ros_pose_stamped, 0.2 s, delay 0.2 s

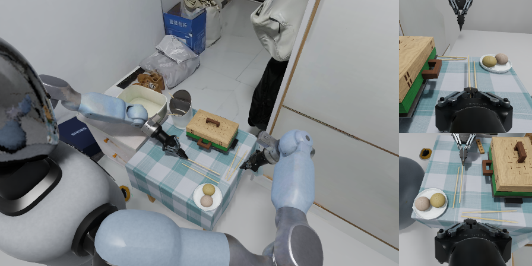R 511 -259 113, -4 50 -87, 100 8 0, 1. L 473 -10 40, 1 -86 -51, -100 -2 1, 3. Camera -26 -387 1001, 53 33 -78, 52 -86 0
right_pose: {position: {x: 0.5110, y: -0.2594, z: 0.1134}, orientation: {x: -0.655, y: -0.710, z: -0.177, w: 0.189}}
right_gripper: {position: 0.0008}
left_pose: {position: {x: 0.4733, y: -0.0097, z: 0.0403}, orientation: {x: 0.623, y: -0.605, z: 0.351, w: 0.350}}
left_gripper: {position: 0.0030}

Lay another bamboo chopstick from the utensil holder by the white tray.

right_pose: {position: {x: 0.5111, y: -0.2594, z: 0.1134}, orientation: {x: -0.655, y: -0.710, z: -0.177, w: 0.189}}
right_gripper: {position: 0.0020}
left_pose: {position: {x: 0.4759, y: -0.0131, z: 0.0235}, orientation: {x: 0.610, y: -0.612, z: 0.353, w: 0.358}}
left_gripper: {position: 0.0000}
